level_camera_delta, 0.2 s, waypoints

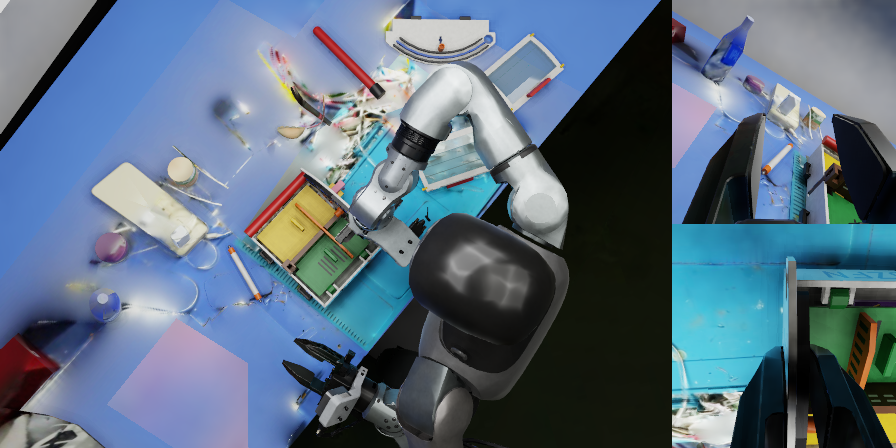R 51 1124 195, 1 100 -3, -68 -1 -73, 10. L -61 1068 -4, -86 -6 51, 46 -49 74, 37. Camera 1206, 0 98 18, 100 0 0

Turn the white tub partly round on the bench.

R500499516501491500490 L500500500500500500501
